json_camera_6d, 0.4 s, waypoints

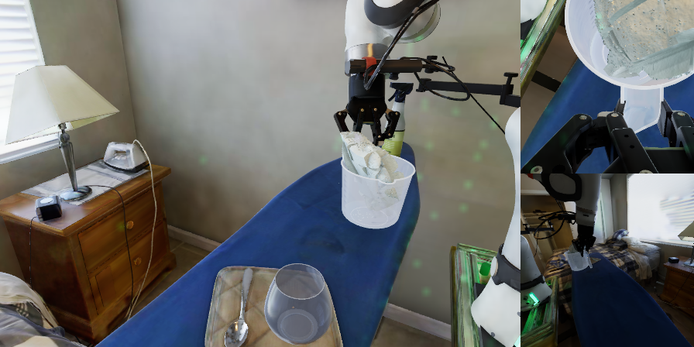R 227 -43 722, 0 100 2, -100 0 1, 33. Camera 425, 1 -91 -41
{"arm": {"position": [0.227, -0.043, 0.722], "rotation": [-0.009, 0.019, -1.000, -1.000, 0.002, 0.009], "gripper": 0.033}}

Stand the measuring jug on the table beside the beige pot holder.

{"arm": {"position": [0.167, -0.033, 0.672], "rotation": [0.442, -0.053, -0.896, -0.867, 0.231, -0.441], "gripper": 0.000}}
